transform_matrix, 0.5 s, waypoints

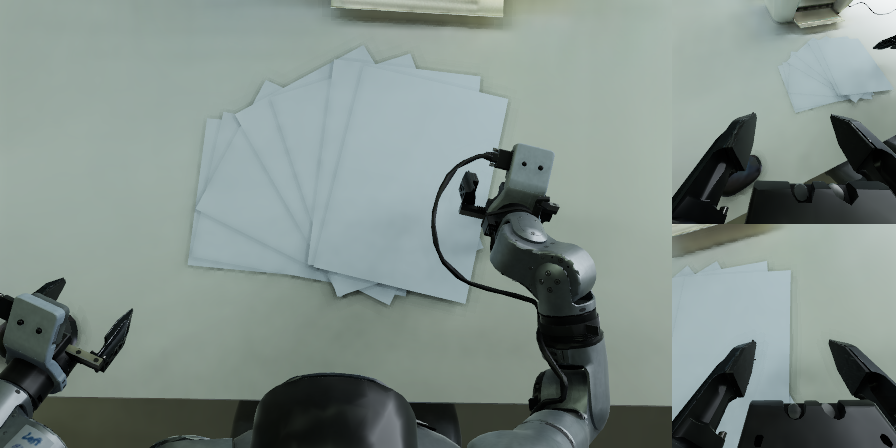R 337 -201 59, 63 -4 -78, -19 -98 -10, 80. L 165 278 191, 75 -33 -58, -38 -93 4, 80. Camera 109 11 992, 18 0 -98, 2 -100 0
right matrix: 0.755 -0.189 0.628 0.337 -0.209 -0.977 -0.043 -0.201 0.621 -0.098 -0.777 0.059; gripper: 0.080
left matrix: 0.551 -0.376 0.745 0.165 -0.190 -0.926 -0.326 0.278 0.813 0.038 -0.582 0.191; gripper: 0.080

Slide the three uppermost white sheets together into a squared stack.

right matrix: 0.804 -0.213 0.555 0.335 -0.177 -0.977 -0.118 -0.191 0.568 -0.003 -0.823 0.055
